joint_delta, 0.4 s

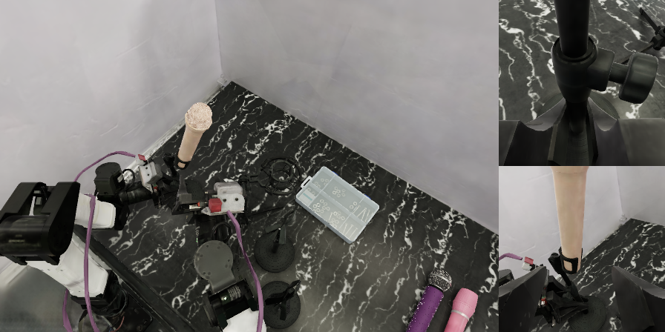R joints 63 117 88 38 16 16, 309 243 300, 66 73 15, 74 -60 -31, 69. L joints 38 100 21 55 67 21, 330 370 68, 85 -51 -15, -51 -86 2, 14. Camera 149 -3 853, 39 29 -87, 61 -79 0

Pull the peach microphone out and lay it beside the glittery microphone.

R499514518538477492501 L510508479535529499486
